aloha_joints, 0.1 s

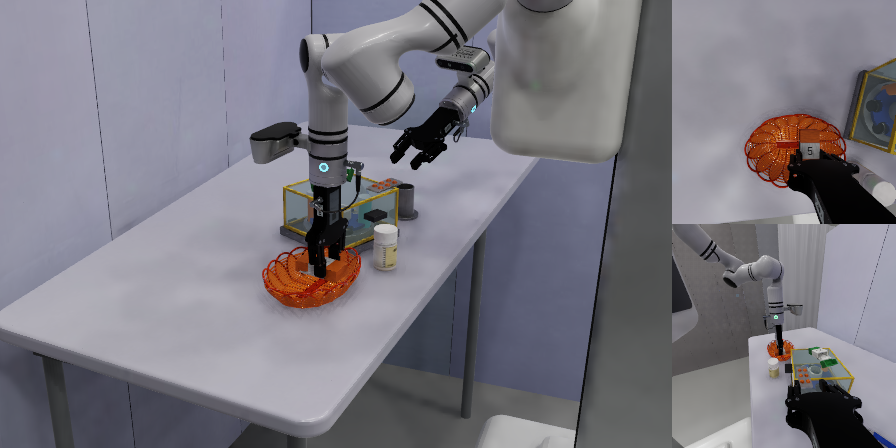R joints -14 98 -105 -90 -74 -59 83, 250 -104 130, 35 82 -45, 92 -39 -1, 41. L joints -40 -99 126 87 131 88 -224, 289 170 37, 0 0 -100, -15 -99 0, 36. Camera -151 1232 592, 34 -85 -39, -93 -37 1
[-0.694, -1.721, 2.193, 1.510, 2.286, 1.541, -3.914, 0.56, -0.243, 1.717, -1.840, -1.563, -1.299, -1.033, 1.440, 0.64]

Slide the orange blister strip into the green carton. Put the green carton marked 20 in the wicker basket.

[-0.684, -1.734, 2.188, 1.503, 2.304, 1.542, -3.913, 0.79, -0.243, 1.718, -1.840, -1.564, -1.299, -1.032, 1.441, 0.66]
